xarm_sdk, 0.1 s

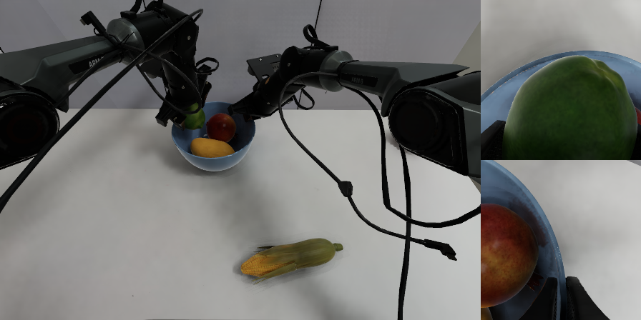R 518 -41 97, 40 39 -83, 49 -86 -16, 4. L 478 97 135, 26 5 -96, 84 -51 20, 68. Camera 10 -22 521, 65 0 -76, 1 -100 0
right.set_servo_cartesian([517.8, -41.0, 97.3, -168.9, -31.9, 24.0])
right.set_gripper_position(34)
left.set_servo_cartesian([477.8, 97.4, 135.4, 168.2, -10.2, 60.9])
left.set_gripper_position(576)

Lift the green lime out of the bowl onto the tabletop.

right.set_servo_cartesian([517.8, -40.9, 97.5, -169.0, -32.0, 24.0])
right.set_gripper_position(0)
left.set_servo_cartesian([429.0, 144.0, 155.2, 171.7, -6.6, 60.3])
left.set_gripper_position(381)
